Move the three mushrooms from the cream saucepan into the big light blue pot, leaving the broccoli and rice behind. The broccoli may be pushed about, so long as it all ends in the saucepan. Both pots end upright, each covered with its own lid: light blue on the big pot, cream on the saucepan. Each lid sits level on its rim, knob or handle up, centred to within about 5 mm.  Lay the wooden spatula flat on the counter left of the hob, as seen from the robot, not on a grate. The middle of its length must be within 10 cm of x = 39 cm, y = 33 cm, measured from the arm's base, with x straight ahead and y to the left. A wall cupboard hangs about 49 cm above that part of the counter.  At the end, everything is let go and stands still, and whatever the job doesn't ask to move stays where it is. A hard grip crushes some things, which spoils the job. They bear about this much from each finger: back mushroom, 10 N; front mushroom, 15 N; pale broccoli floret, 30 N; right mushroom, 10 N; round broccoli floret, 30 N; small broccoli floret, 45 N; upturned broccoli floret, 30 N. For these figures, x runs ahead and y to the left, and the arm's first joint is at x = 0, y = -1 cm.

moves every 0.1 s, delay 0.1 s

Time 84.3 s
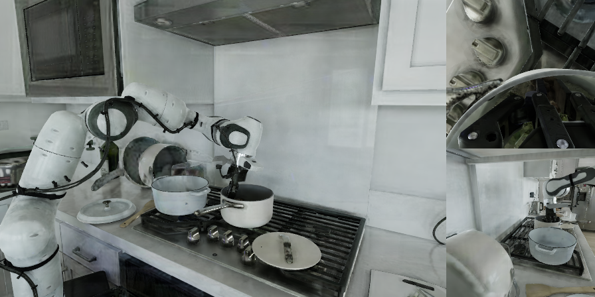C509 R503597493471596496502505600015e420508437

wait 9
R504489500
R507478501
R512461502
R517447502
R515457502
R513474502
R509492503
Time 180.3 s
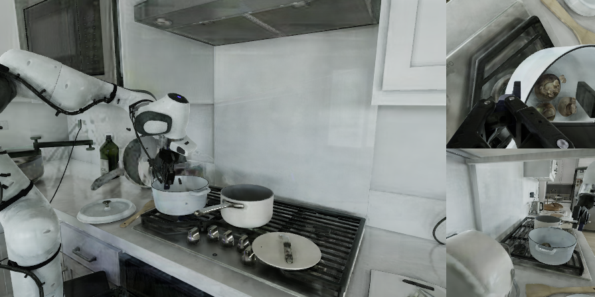C509 R443573493476590536465458583063e364493397

R457506478512481494500
R464506484510485495500
R461509493508486492500
R458511501507486489500
R462512505506487488500
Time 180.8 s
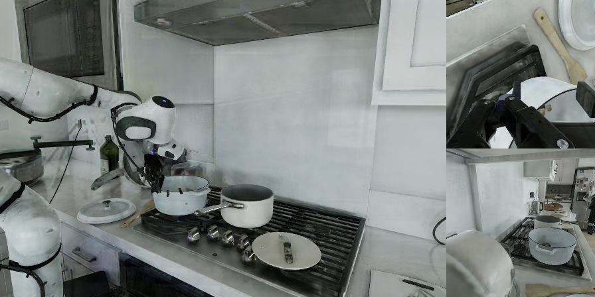C509 R429573488472588539446452569063e355497386

R462514512506489486500
R463515516506489485500
R462517520506489484500
R472515515505492487500
R473515516505492487500
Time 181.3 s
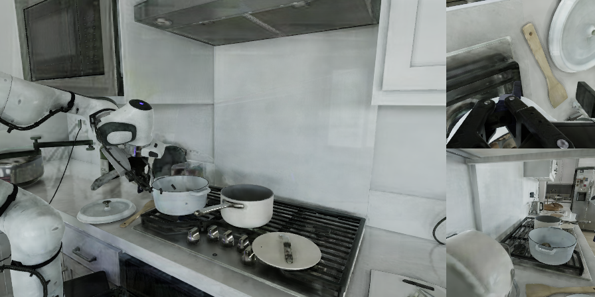C509 R414577494478589540430457557063e350503378

R472515517505491487500
R468516521506490486500
R475515517505492488500e491510490
R474515517505492488500e492509491
R474515518505491487500
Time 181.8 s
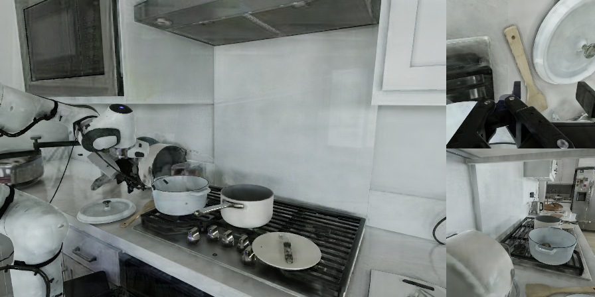C509 R402580501483589542419463546063e349505373

R470516521505490485500
R477514516505492487500
R477516517505491487500
R477517519506491487500
R473519523506489486500
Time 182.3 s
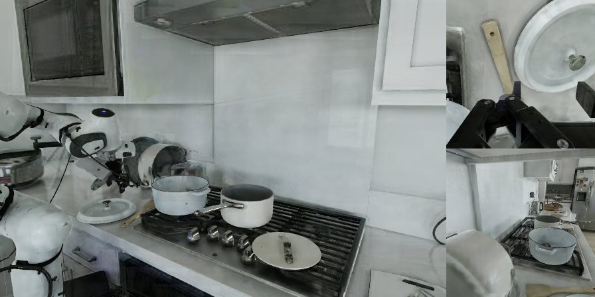C509 R390583509489589544410472534063e350506372

R480517518504492489500
R481521521504492488500
R482523525505492487500
R479526528505491486500e505482531
R482525523504493488500e503484530
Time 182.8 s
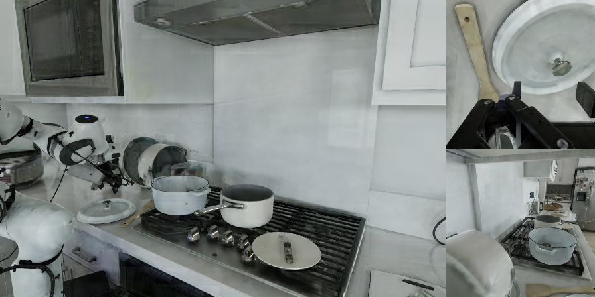C509 R379588516496588548404483522063e352503375

R486523521503494489500
R490520520503494490500
R491517520503494491500
R492514519503495493500
R493512517503495494500
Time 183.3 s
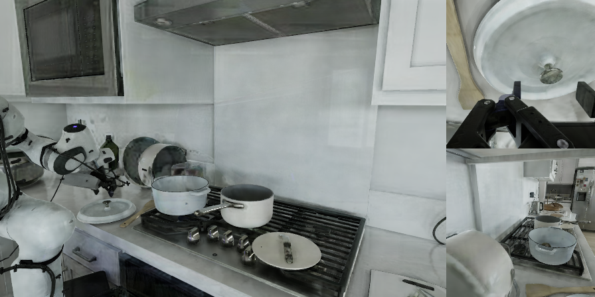C509 R373595522501587549401493515063e353499383

R495510515503496495500
R496508513503496495500
R497507512503497495500
R497507511503497495500
R497507511503497495500
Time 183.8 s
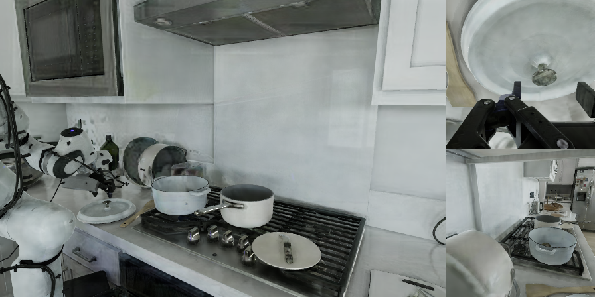C509 R370598525502586551401496511063e355497388

R499505510503498495500e495497515
R501504508502498496500e494498512
R504502506502499497500
R507501506502499497500
R508501505502500497500
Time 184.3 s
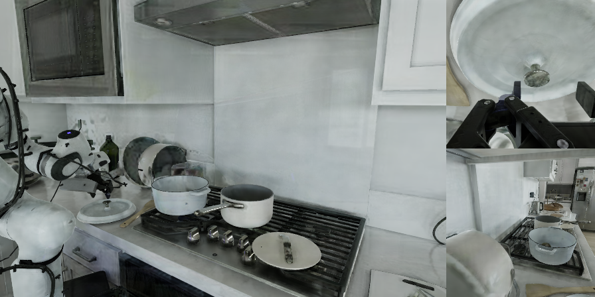C509 R368599527502586551401497510063e354496391

R508501505502500497500
R507501504502500497500
R504501503
R502500501
hold
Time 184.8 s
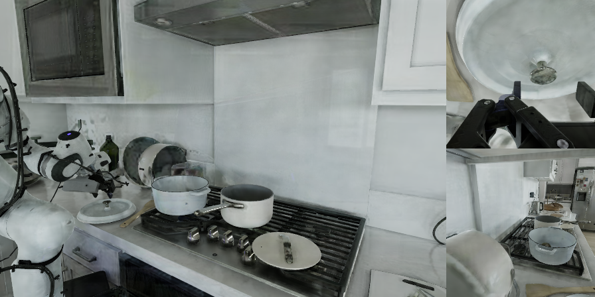C509 R370599528505585553400500509063e353496392

hold
hold
R500508504
R501514508
R501520510
R501522511
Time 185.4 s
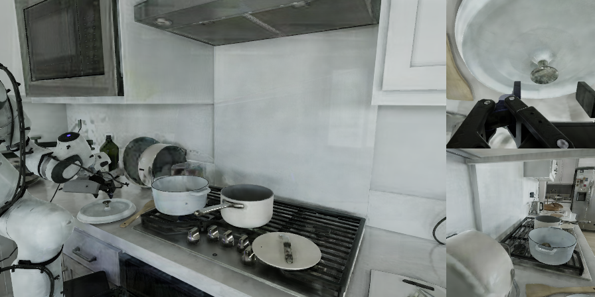C509 R370601529506584554400501510063e355495396

R500519511
R499513510
R499510509
R499508508
R499509507
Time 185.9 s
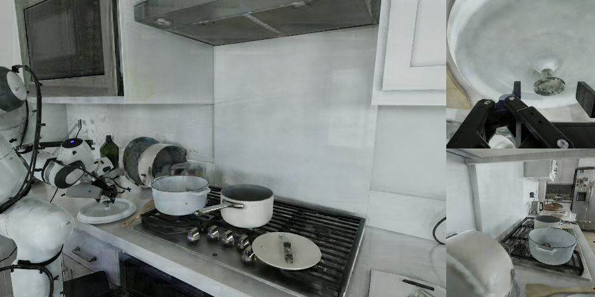C509 R371606532505585553400500510063e358493405

R499509507
R499510507
R499507505
R499505504
R499502503
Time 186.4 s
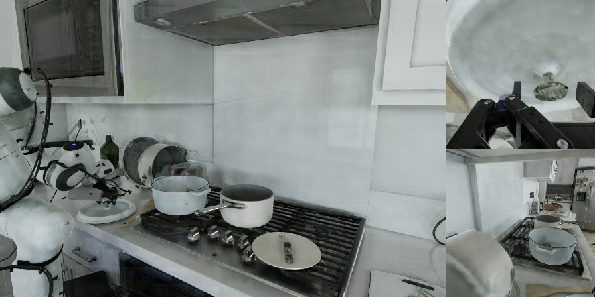C509 R371609534505585553401500510063e360492409

hold
hold
hold
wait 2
R501501500499499500460
R501501500499499500460
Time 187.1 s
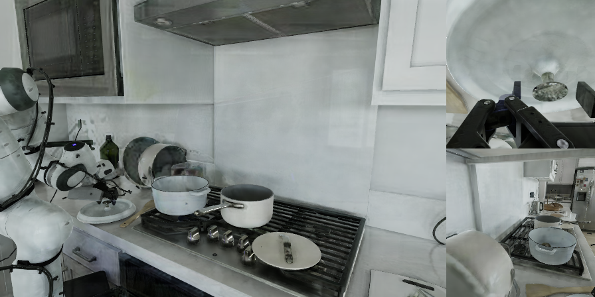C509 R370609534505585553400500510059e360492410

R501500500499499500460
R501500500500500500460
R501500500500500500461
R500500499500500500464
R500500499500500500464
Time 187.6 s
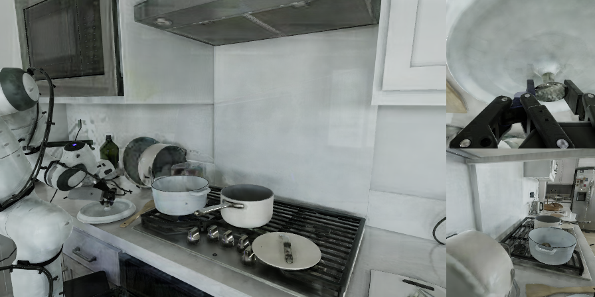C509 R370609534505585553400500509036e360492410

R500500499500500500464
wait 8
R500489499
R501478499
R501466500
R501455501
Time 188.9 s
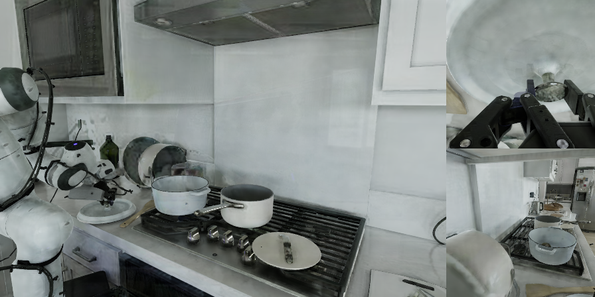C509 R370609533504586551400500508036e360492408

R501456504
R502458508505502499490
R502462511506502498490
R502466512506503499490
R502468513506503499490
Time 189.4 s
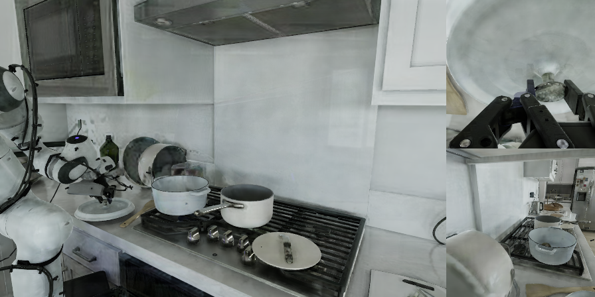C509 R370606531502588548400499507036e357493402

R502469513507503499490
R502471512506502498490
R500478509505501499490
R499487505
R499496501
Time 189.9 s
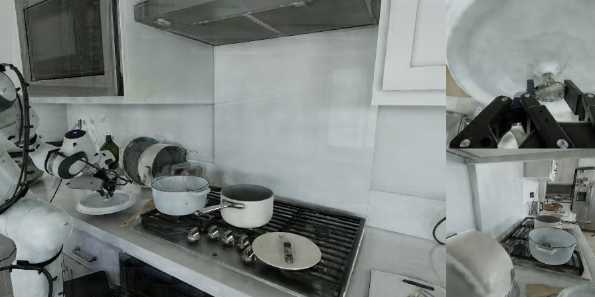C509 R371597534505585553400500509036e355494399

R499502499
R500505499
R501505500
R501504500
R501504500
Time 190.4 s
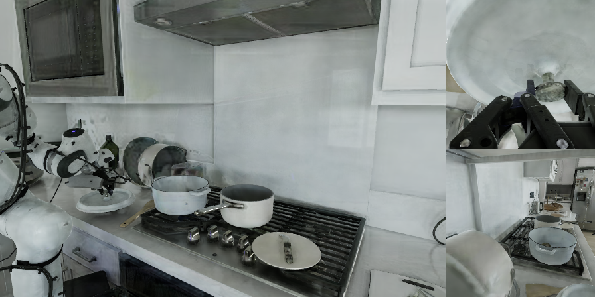C509 R371597534505585553400500509036e354495398

R500503501
R501479500
R501454499
R508436486
R516423474
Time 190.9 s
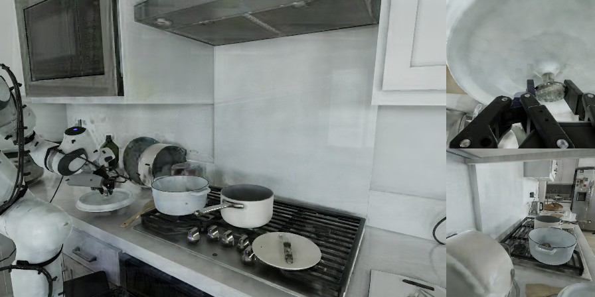C509 R371592534503586551400498509036e352497393

R526425460
R533433450501500497490
R537450452501495497490
R540466457501490497490
R540479464500487498490
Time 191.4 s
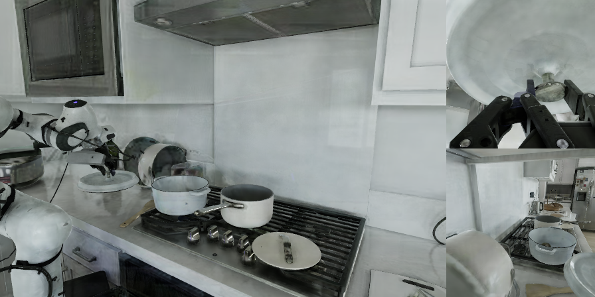C509 R382569521503585553400499508036e346506374

R541489471500485499490
R541494477499483500490
R541495480500482500490
R531496486499485500490
R531496489499485500490
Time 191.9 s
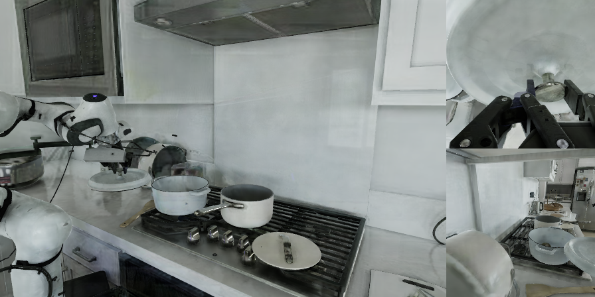C509 R399566511496584554400500493036e349508369

R532496490499483500490
R537494489499482500490
R532493493499485501490
R535493497499484501490
R538493500498482500490
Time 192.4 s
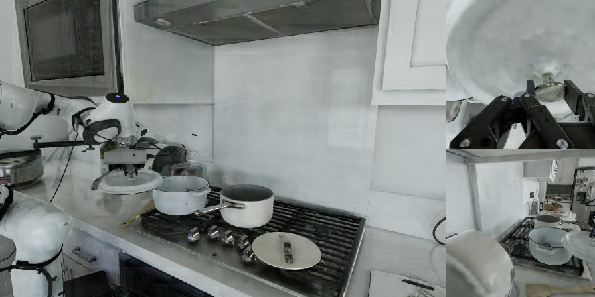C509 R412566505488584553403501478036e355505370

R541493501498481500490
R545494508497485501490
R546495514497489502490
R542496519496491502490
R539497528495494502490
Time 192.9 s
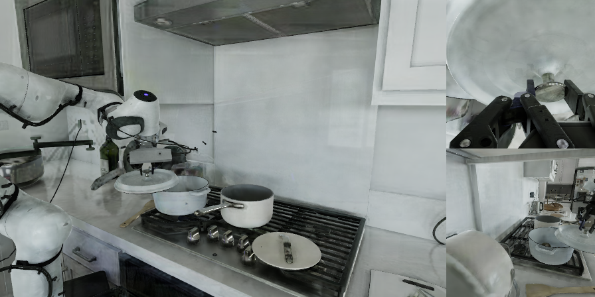C509 R429565504483584551406501466036e364499379

R536497534495496502490
R535497539495498501490
R524498533496497502490
R523498534496498502490
R521498534497499502490
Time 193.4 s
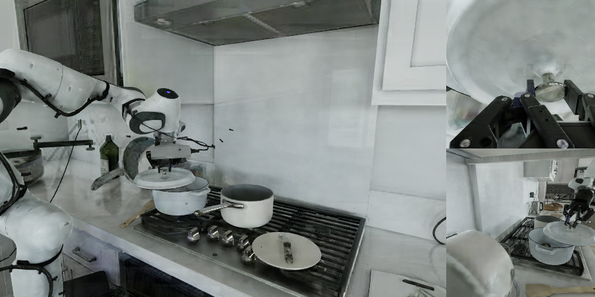C509 R443565512484586548405500468036e373493392

R520497533498499502490
R517497532498499503490
R514497530499499503490
R507497526499499504490
R502500523499499504490
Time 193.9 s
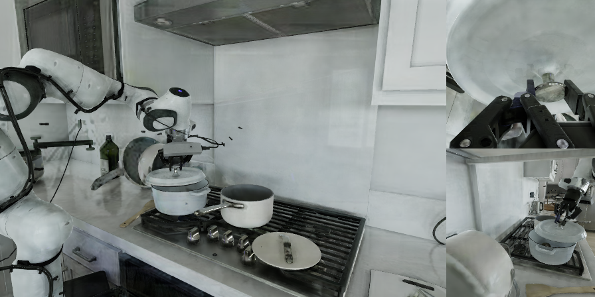C509 R452565519487588546405501470036e378491402

R499501520500499504490
R497503518500499504490
R497503517500499504490
R497504517500499504490
R498504518500499504490
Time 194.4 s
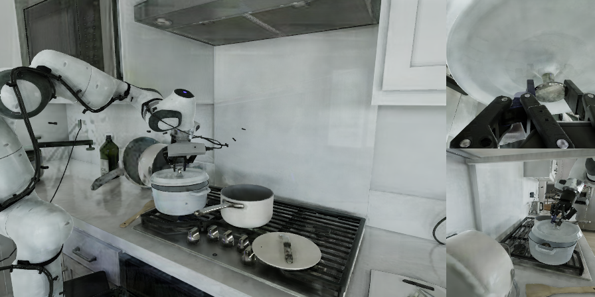C509 R455566521486588545404500471036e381490407

R497503517501499503490
R496501516501498503490
R494499515501498503490
R493498514501498503490
R493498513502498503490
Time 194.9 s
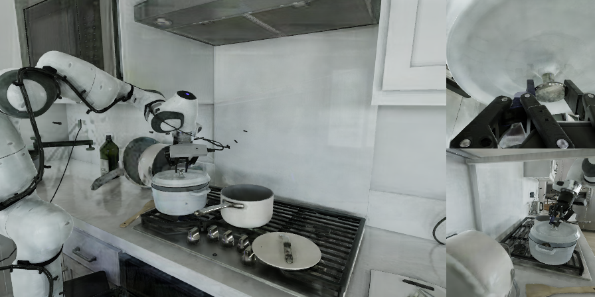C509 R456568523486589544404499471036e382490409

R492498512502498503490
R493499510501498502490
R495500506
R498500503
hold
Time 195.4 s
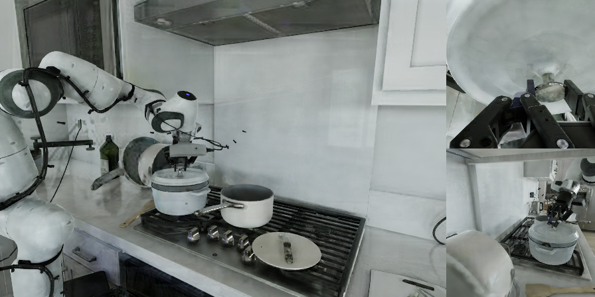C509 R454567526484588545405498470036e383490410

R500500498
R500499497
R499499498
R499499498
R499500499
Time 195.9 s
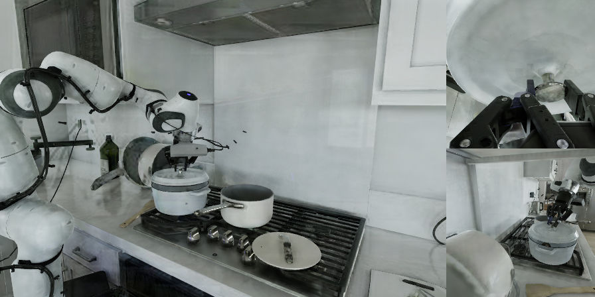C509 R454567526483588545405498470036e383490411

hold
R499504499
R499509499
R499511500
R499513501
R500512503
R501511504
R501510503503501499490
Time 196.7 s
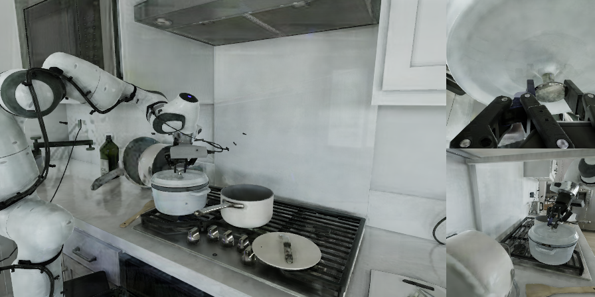C509 R454569526482588544405496469036e384490411

R501511502504501499490
R502512500506501498490
R502513498506501498490
R501511498505502498490
R500509499503502498490
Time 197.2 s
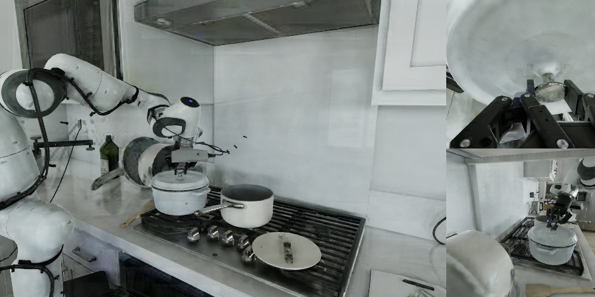C509 R454571526481585548405497468036e384490411

R499507499502502498490
R499507500502502498490
R499507500502502498490
R499506500502502498490
R499506500
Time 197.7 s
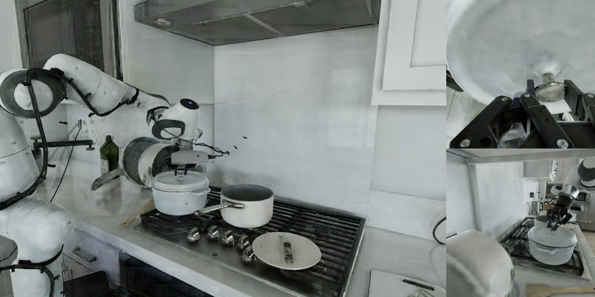C509 R454572526482585550405499468036e384490411

R499505500
R499505500
R500504500
R500504500
R499504500
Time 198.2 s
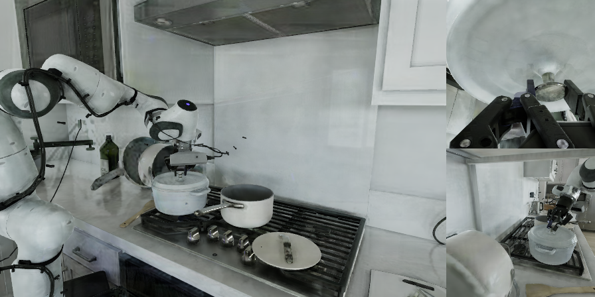C509 R454572526484584551405500469036e383490409

R499504500
R499504500
R499504500
R499504500
R499504500498500500519
R499504500498500500519
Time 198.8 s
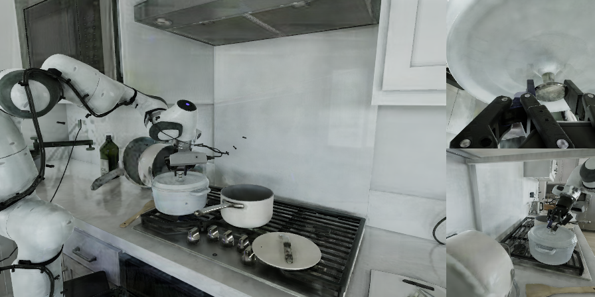C509 R454572526484584551405500469036e383490409

R499504500498500500519
R499505498498500501511
R500506495
R502506494498501502500
R502506494
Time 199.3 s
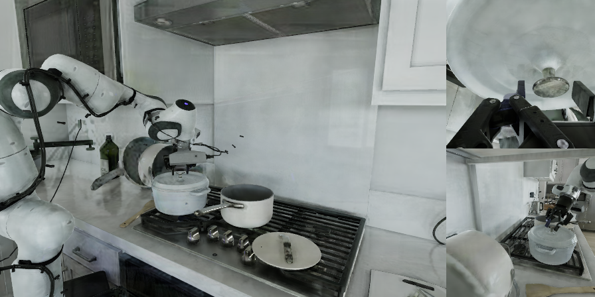C509 R454572528485584552405502469055e383490409

R502506495
R501504496
R500503497
R500501498
hold
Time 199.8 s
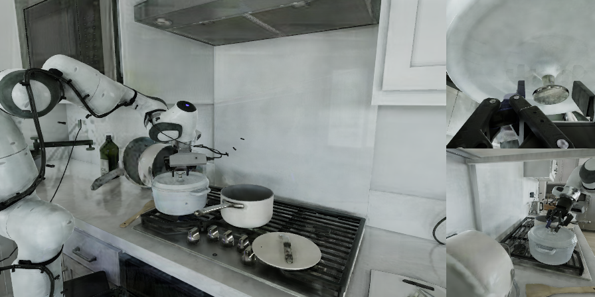C509 R454573526484585551405500470055e383490409

R506481487
R511463475
R521461466497501498500
R527465461495503497500
R529475462493504496500
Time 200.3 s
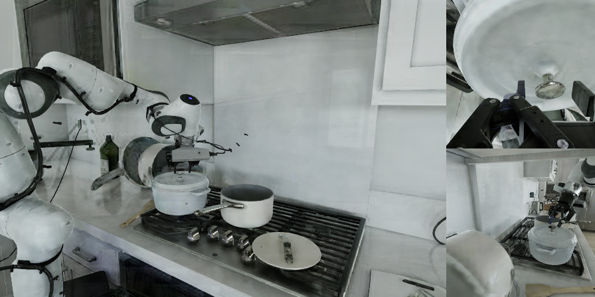C509 R459566518485586548404499471055e382490407

R530486465492505496500
R531492468491505496500
R533495468490505496500
R525496477493503497500
R528496478492503497500
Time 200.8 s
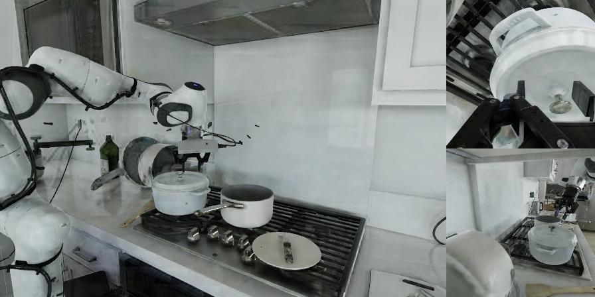C509 R470563504492592539403501477055e381491405

R530497477492504497500
R535497473490505496500
R529497480492503497500
R530497479492503497500
R532497478492504496500
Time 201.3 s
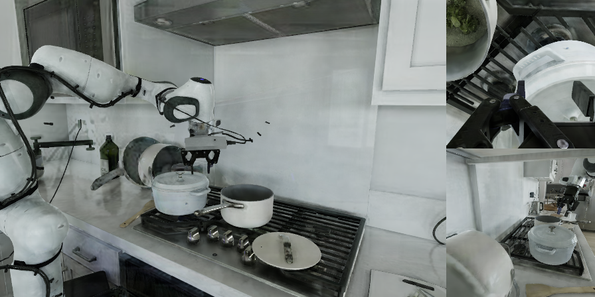C509 R480562494497595531402502482055e383491407

R537497474491504496500
R529497481493503497500
R531498480493503497500
R533499479492503497500
R537499475491504497500
